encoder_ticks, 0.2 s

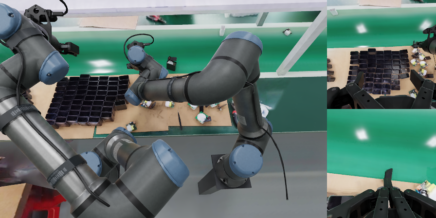R joints -35 -119 -102 -28 68 44, 579 128 87, 50 7 -86, 12 -99 -1, 1. L joints -46 -52 -110 -84 71 40, 372 366 429, 50 3 -87, 0 -100 -4, 88. Camera -173 12 994, 46 -1 -89, -4 -100 -1
1654,692,893,1732,2824,2543,1,1524,1451,800,1097,2860,2507,88

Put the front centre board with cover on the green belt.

1639,737,840,1734,2896,2422,40,1524,1451,800,1097,2860,2507,88
